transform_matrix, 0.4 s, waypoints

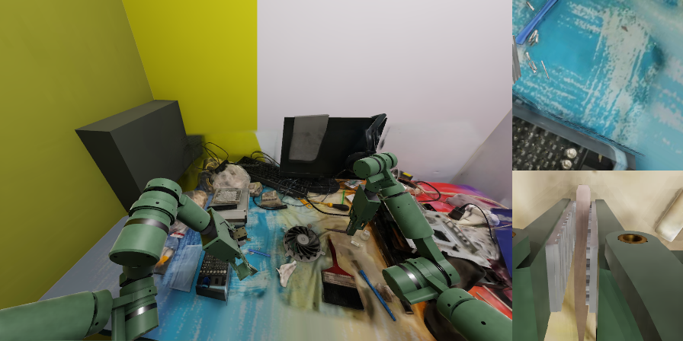R 550 -396 16, 0 0 -100, -98 20 0, 7. L 380 24 121, 17 -39 -90, -92 -39 0, 85. Base. Camera 110 -1 620, 83 0 -56, 0 -100 0
right matrix: -0.197 -0.980 0.001 0.550 -0.980 0.197 -0.002 -0.396 0.002 -0.002 -1.000 0.016; gripper: 0.007
left matrix: 0.354 -0.920 0.168 0.380 -0.833 -0.392 -0.391 0.024 0.426 -0.001 -0.905 0.121; gripper: 0.085
base: 0.000 0.000 0.000

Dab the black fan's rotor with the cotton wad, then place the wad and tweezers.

right matrix: -0.196 -0.981 -0.001 0.551 -0.981 0.196 -0.004 -0.392 0.004 0.000 -1.000 0.058; gripper: 0.001
left matrix: 0.355 -0.920 0.167 0.380 -0.833 -0.392 -0.391 0.024 0.425 -0.001 -0.905 0.121
